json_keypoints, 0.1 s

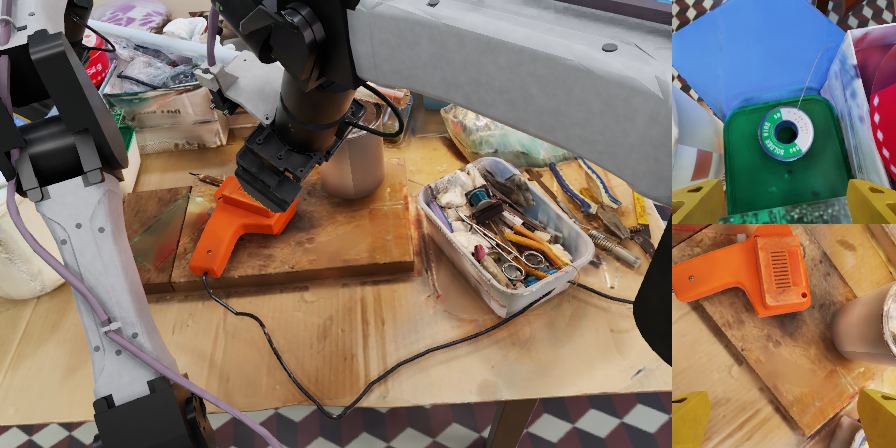R 288 175 209, 32 39 -86, 91 -39 17, 75. L 408 600 179, -8 66 -75, 99 11 -1, 61. Camera -83 -2 573, 61 24 -76, 22 -97 -12
{"right": {"points": [248.8, 127.8, 312.0, 244.4, 193.1, 200.7, 330.9, 156.2, 216.5]}, "left": {"points": [418.2, 521.2, 269.2, 448.4, 604.7, 178.8, 367.6, 595.5, 179.9]}}

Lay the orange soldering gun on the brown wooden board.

{"done": true}
